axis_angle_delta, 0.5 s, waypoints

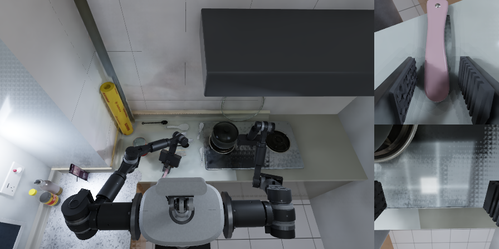R 482 -437 146, 0 0 -100, -3 -100 0, 80. L 365 110 17, -58 27 -77, 42 91 0, 35. Camera -130 -2 1444, 52 -3 -85, -2 -100 2

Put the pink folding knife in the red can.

right position: -0.2 0.1 -0.2
left position: -0.2 0.1 -0.1; rotation: 0.00 0.03 -1.00 0.5; gripper: 2.8
